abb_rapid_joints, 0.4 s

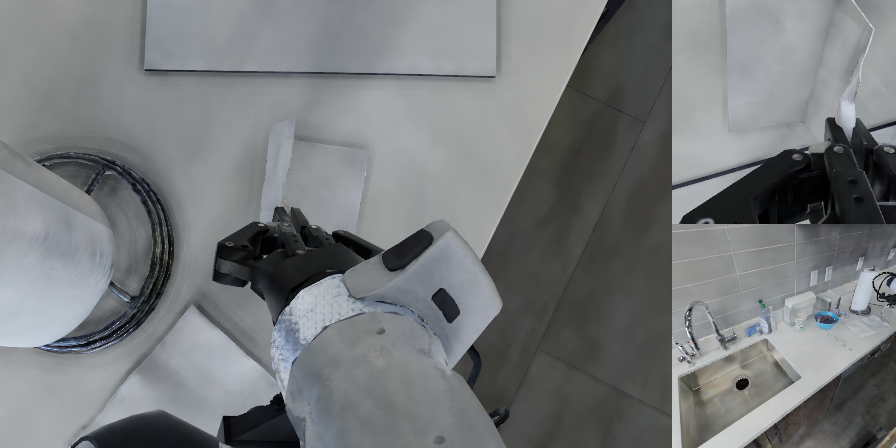R joints -32 58 -22 -75 61 157 -23, 643 565 86, 33 46 -83, -42 85 30, 8. Camera 575 483 743, 13 8 -99, 49 -87 0
MoveAbsJ [-32.3,57.8,-21.5,-75.1,61.4,157.0,-22.8], vmax, fine, tool0;
g_MoveTo 8.4;

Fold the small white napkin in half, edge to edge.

MoveAbsJ [-32.5,57.5,-21.4,-75.3,61.5,156.7,-23.0], vmax, fine, tool0;
g_MoveTo 0.0;
